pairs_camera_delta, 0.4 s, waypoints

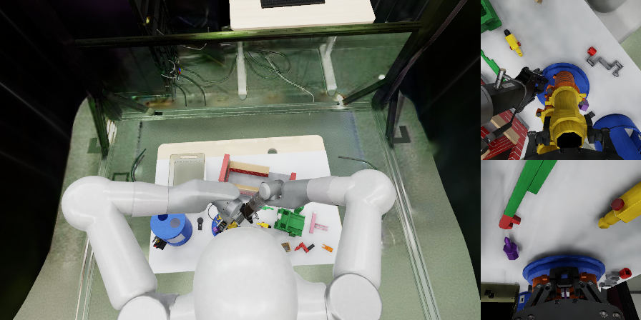R -2 248 1201, -44 56 70, 40 82 -41, 20. L -38 227 1056, 3 43 90, -63 71 -32, 44. Camera 1229, -2 -43 -90

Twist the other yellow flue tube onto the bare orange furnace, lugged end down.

R: position x=+0 y=+0 z=+0 rotation rx=+0.0 ry=+0.1 rz=-0.1 grip=-20 | L: position x=-1 y=+6 z=+12 rotation rx=-0.2 ry=+0.0 rz=-0.4 grip=-44
